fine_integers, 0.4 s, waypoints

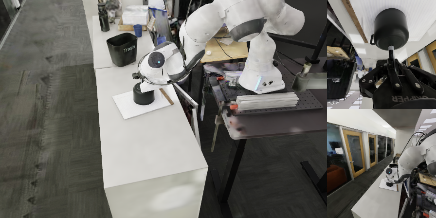R 560 -145 159, 19 -68 -71, 96 27 0, 17. Camera 560 1007 957, -7 -74 -67, -99 10 0
55977,-14505,15885,14825,19478,-6125,1655

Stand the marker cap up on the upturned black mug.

55977,-14505,14885,14801,19533,-6164,29
